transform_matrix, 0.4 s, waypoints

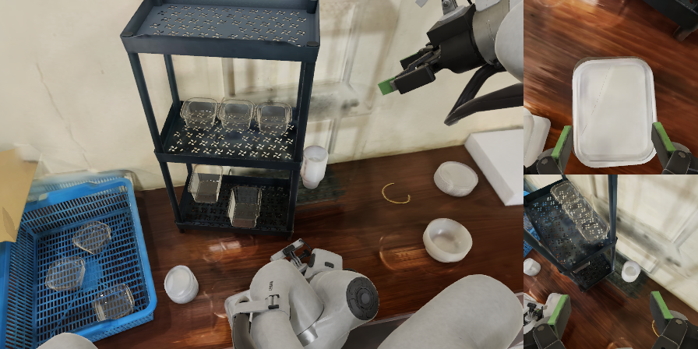R 421 -348 521, 52 48 -71, 67 -74 0, 90. L 247 -137 40, 46 22 -86, 43 -90 0, 89. Camera -117 -2 925, 64 -12 -76, -18 -98 0
right matrix: 0.523 0.674 0.521 0.421 0.477 -0.739 0.477 -0.348 0.706 -0.001 -0.708 0.521; gripper: 0.090
left matrix: 0.775 0.434 0.459 0.247 0.374 -0.901 0.220 -0.137 0.509 0.001 -0.861 0.040; gripper: 0.089

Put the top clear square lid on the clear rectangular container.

right matrix: 0.523 0.675 0.520 0.421 0.477 -0.738 0.477 -0.348 0.706 -0.001 -0.708 0.521; gripper: 0.091
left matrix: 0.780 0.411 0.472 0.265 0.361 -0.911 0.197 -0.138 0.511 0.017 -0.859 0.096; gripper: 0.080
